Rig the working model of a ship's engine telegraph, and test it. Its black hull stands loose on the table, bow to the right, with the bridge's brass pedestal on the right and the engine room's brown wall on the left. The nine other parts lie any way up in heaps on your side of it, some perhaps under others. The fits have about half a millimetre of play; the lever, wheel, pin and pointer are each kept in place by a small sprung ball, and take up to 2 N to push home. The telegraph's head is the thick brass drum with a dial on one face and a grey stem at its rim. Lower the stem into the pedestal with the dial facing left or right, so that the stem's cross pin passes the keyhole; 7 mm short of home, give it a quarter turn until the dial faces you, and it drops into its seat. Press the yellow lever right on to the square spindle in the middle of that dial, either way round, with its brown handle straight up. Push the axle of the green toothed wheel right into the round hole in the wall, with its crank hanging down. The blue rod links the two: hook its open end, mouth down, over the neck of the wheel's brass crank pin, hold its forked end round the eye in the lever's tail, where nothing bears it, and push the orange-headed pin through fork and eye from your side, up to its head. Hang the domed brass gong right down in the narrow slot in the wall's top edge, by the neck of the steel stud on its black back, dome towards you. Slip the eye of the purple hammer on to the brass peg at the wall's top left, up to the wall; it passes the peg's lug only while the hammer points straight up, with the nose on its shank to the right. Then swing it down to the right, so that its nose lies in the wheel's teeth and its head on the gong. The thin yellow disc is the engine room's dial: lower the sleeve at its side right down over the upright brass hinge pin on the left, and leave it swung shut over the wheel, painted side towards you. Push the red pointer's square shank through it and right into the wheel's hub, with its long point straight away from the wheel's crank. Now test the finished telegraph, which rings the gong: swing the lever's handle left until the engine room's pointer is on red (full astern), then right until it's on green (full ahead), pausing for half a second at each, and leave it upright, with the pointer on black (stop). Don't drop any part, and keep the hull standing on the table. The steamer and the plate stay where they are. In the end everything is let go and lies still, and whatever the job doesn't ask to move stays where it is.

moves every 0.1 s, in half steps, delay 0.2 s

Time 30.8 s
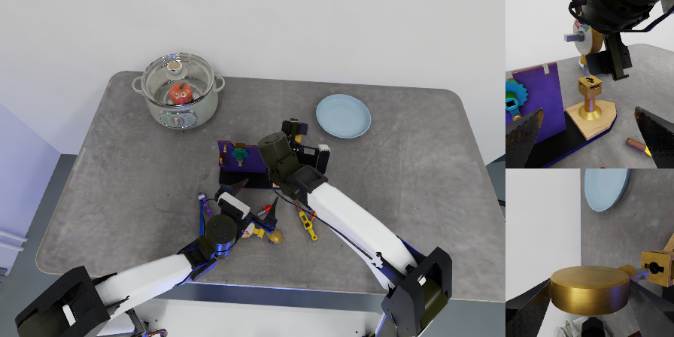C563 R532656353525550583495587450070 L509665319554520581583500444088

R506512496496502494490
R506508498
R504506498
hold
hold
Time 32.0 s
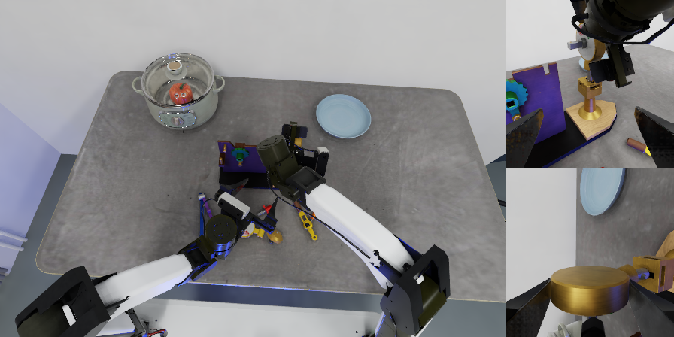C563 R533659353527550582496586449070 L509665319554520581583500444088

R500508500
R500508500
R500508500
R500506500
R500508500
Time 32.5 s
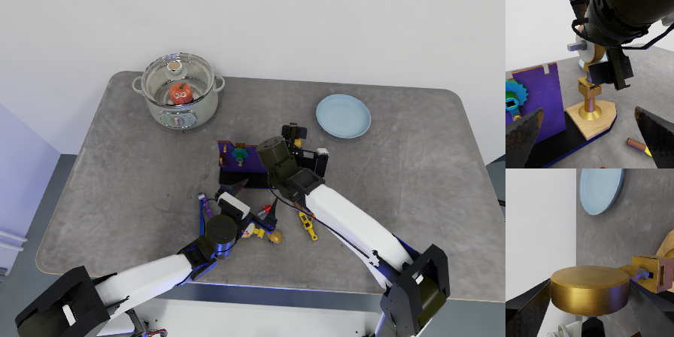C563 R533660353527550582496586449070 L509665319554520581583500444088

R500508500
R500508500
R500508500
R500510500
R500510500
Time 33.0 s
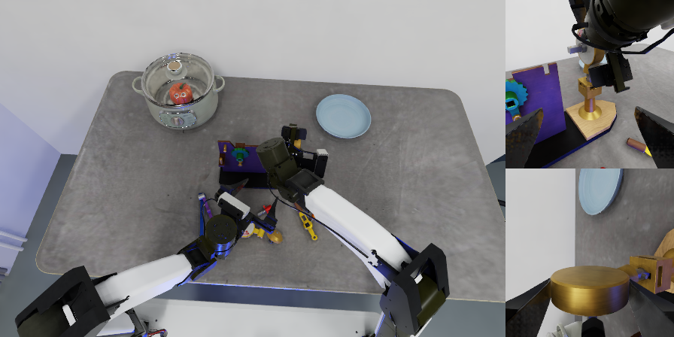C563 R533661353527550582496586449070 L509665319554520581583500444088

R500512500
R500512500
R500514500
R500514500
R500512500
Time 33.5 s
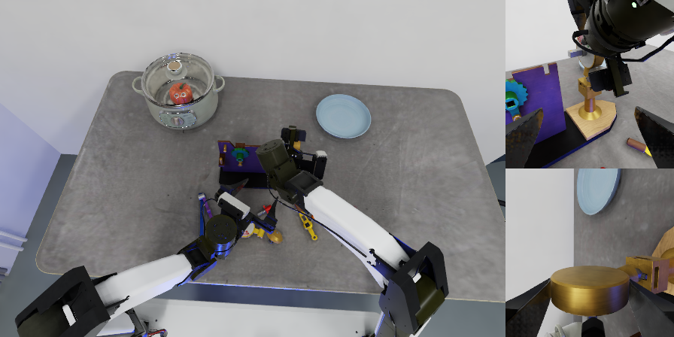C563 R533663353527550582496586449070 L509665319554520581583500444088

R500510500
R500510500
R500510500
R500506500
R500504500
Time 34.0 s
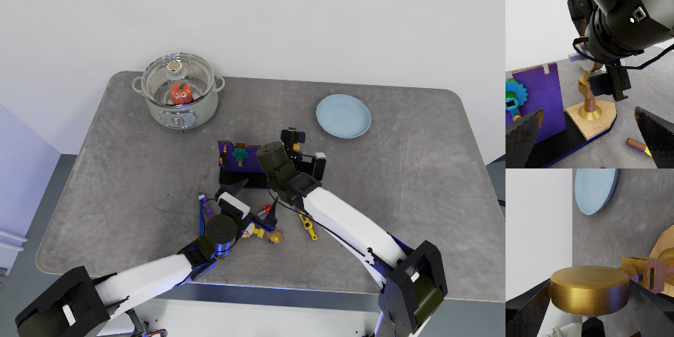C563 R533665353527550582496586449070 L509665319554520581583500444088

R500504500
R500504500
R500504500
R500504500
R500504498
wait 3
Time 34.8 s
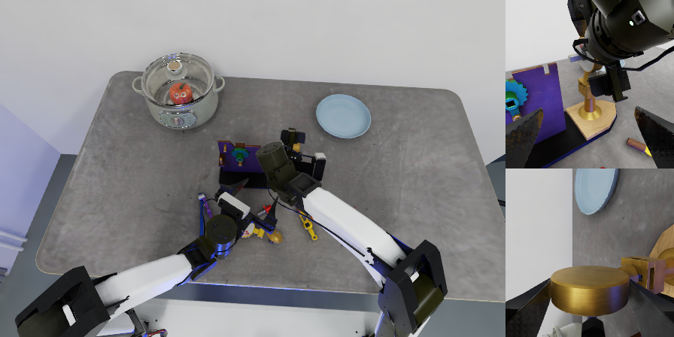C563 R533665353527550582496586449070 L509665319554520581583500444088

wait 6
R500502500500484500490
R498500500500470500490
R496498502500460498490
R496498502500458496490
R496498500500458496490
R496498500502460496490
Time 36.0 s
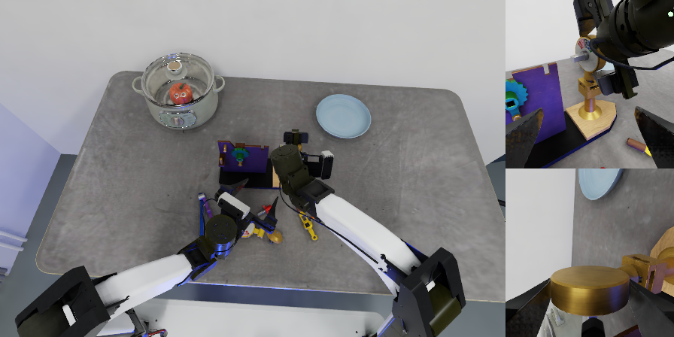C563 R533665353504550587507586450070 L509665319554520581583500444088

R496498500502460496490
R496498500502460496490
R496500500500460496490
R496500500500460496490
R498500498502460496490
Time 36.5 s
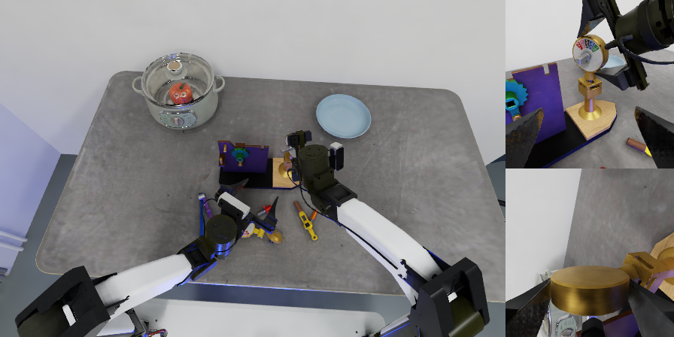C563 R532665353480550584522586454070 L509665319554520581583500444088

R498500498502460498490
R498500498502460498490
R498500498502460496490
R498500498502460496490
R498500498502460498490
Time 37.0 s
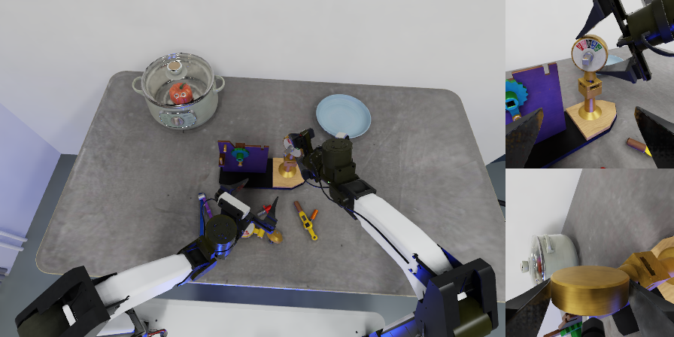C563 R532664353454550573536586464070 L509665319554520581583500444088

R498500498500460498490
R498500498500460496490
R498500498502460496490
R498500498502460498490
R500500498502460498490
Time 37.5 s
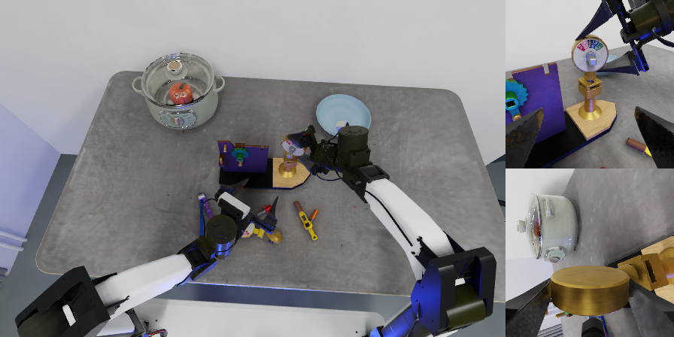C563 R531665353433550554546586477070 L509665319554520581583500444088

R500500498504460498490
R500500498504460498490
R500500498504460498490
R500500498504474498490
R500500500504488498490
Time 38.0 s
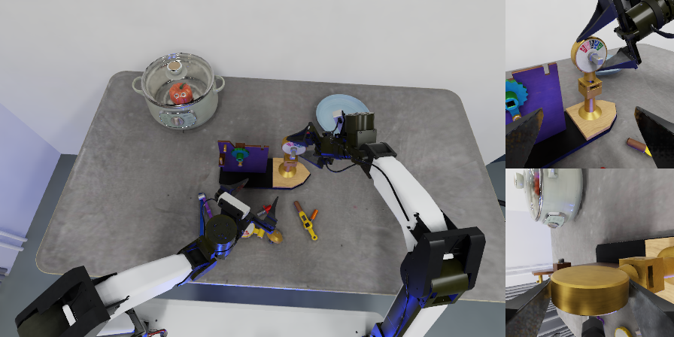C563 R531665353419551530551586492070 L509665319554520581583500444088

R500498502
R502500502
R502502504
R502504504
R502504504
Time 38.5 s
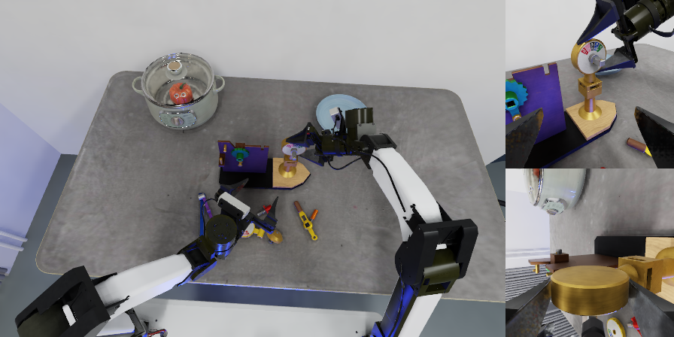C563 R531666352418551526552585496070 L509665319554520581583500444088

R502502504
R502502504
R502502504
R502502504
R500502504
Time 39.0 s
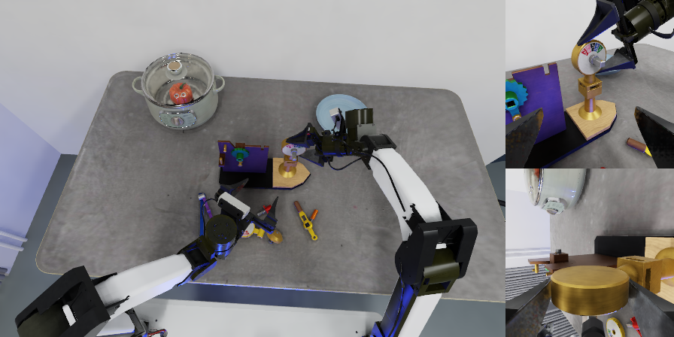C563 R531666352418550526551586496070 L509665319554520581583500444088

R500502504
R502502504
hold
R500502502500502500514
R500500502500500500509
R500500502502500500506
R498494500
R516484493 L508514494484496503460
R533472484 L515528489470492506460
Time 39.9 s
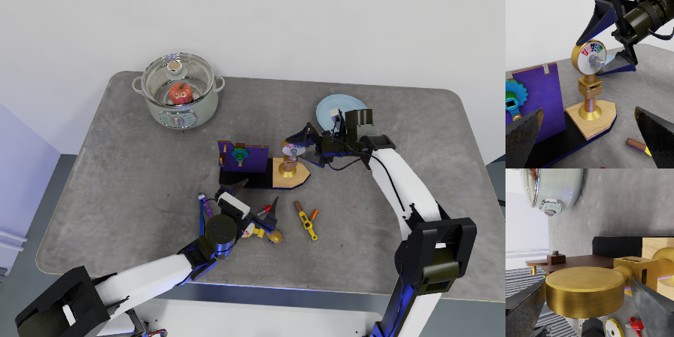C563 R531667353418551526552585495079 L509665319554520581583500444088

R546466464506498496500 L517534487464490508466
R543468446512496491500 L515534487466490508485
R537470440515496489500 L513532487468490506495
R533476438519496485510 L513530487470492506500
R531480436523498483510 L515528489470492506500
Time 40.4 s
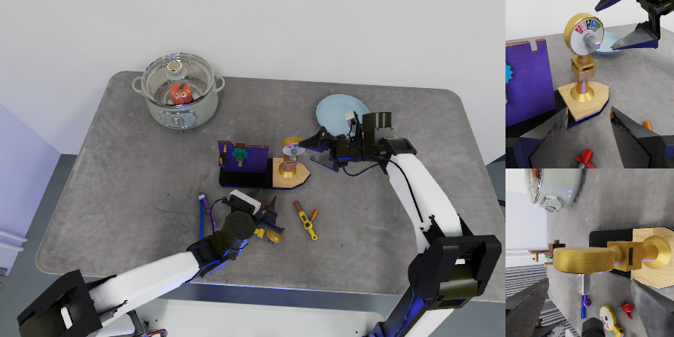C563 R541661344421554529556583499078 L514670316549540578586492450040

R529480434523496483506 L515526489470490508500
R529478436525496481500 L517528487470490508500
R531482434527498481500 L517528485470490508500
R527484441525498483500 L517526485472490507500
R529482442525498481500 L519526485470490506500
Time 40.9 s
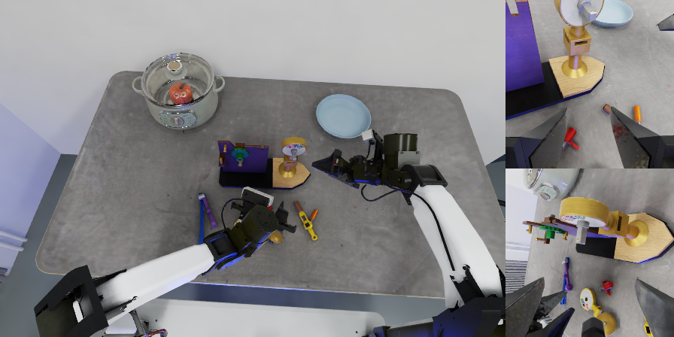C563 R548658327429559538568573513087 L519675314542559569590485458040

R531482440527496479500 L523528483466490506500
R525484447523496483500 L519526483470492506500
R525488447525496481500 L521526481468492508500
R529490438527498479500 L527526481464490508500
R524488455523498483500 L519522483472492505500
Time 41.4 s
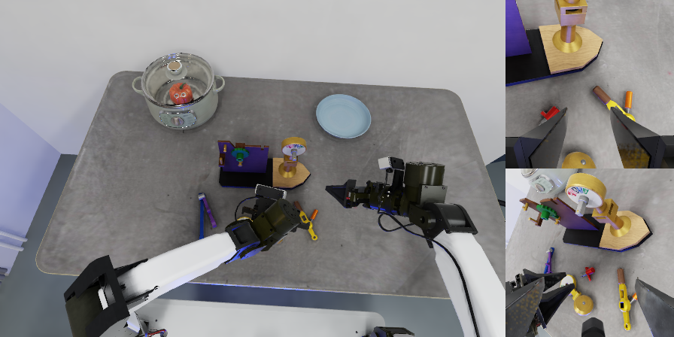C563 R556654312439562550579556527087 L526679311533577555593481470040

R524490455523496481500 L521526479468492508500
R529492444529496477500 L531526478462490508500
R531490438533496472500 L537530472458490510500
R529492444533496472500 L535532470456488510500
R518496465521496483500 L517524477470492510500
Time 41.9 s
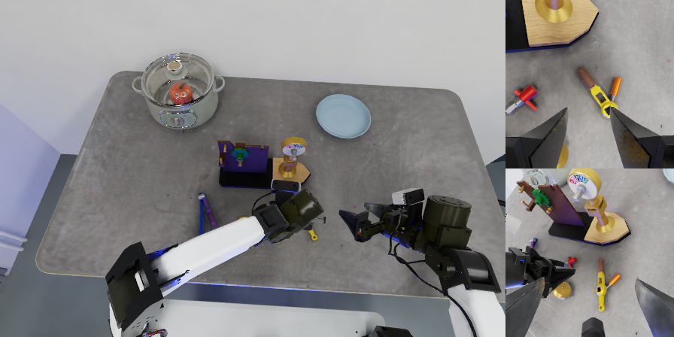C563 R563652300449560561586536537087 L534683308527589537596478481040

R513496473519496485500 L513526481476494509500
R511498471519496485500 L521526487478494507500
R513496471519498485500 L523530487476494505500
R509496478515498489500 L515526485480494507500
R507496482514496491500 L506522492488496505500
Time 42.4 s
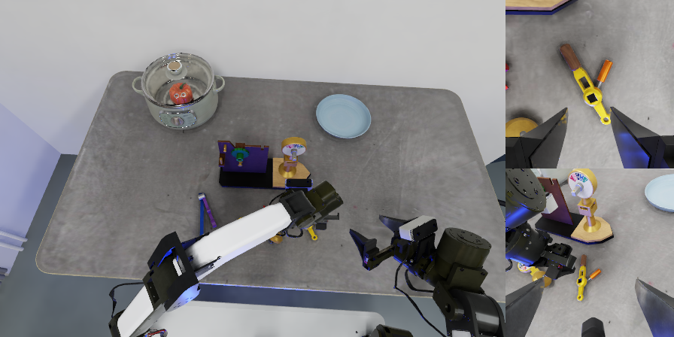C563 R567653293457557570590517541087 L541688305522596520597479491040

R505496484514496491500 L500522496494498504500
R501494484514496491500 L500522500
R501494484514496493500 L502522502
R503496486512496493500 L502520502
R501496484512496493500 L502520502
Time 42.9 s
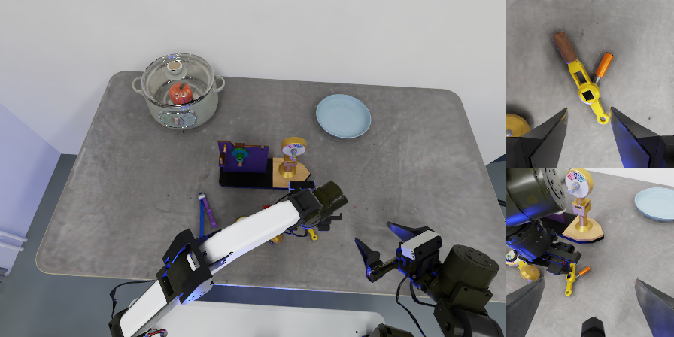C563 R570653289462554575591506542087 L542692304520597515598481493040

R497494488510496495500 L500518502
R494494492506496500500 L498516500
R494494496504496502500 L496512498
R494494496504496502500 L496510498
R492494496 L496510498
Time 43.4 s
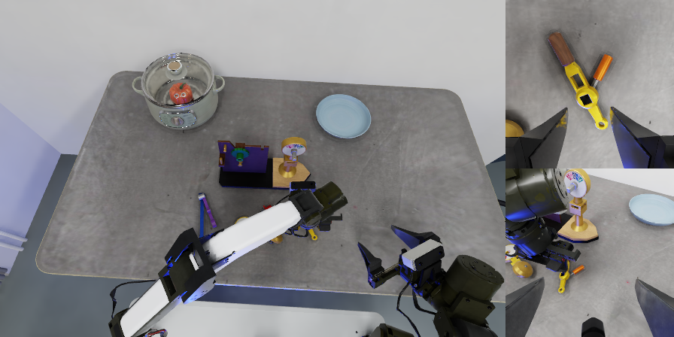C563 R571654288464552577591501542087 L543694304520597516598480493040

R492494496 L496508500
R494494498 L498506500
R496496498
hold
hold
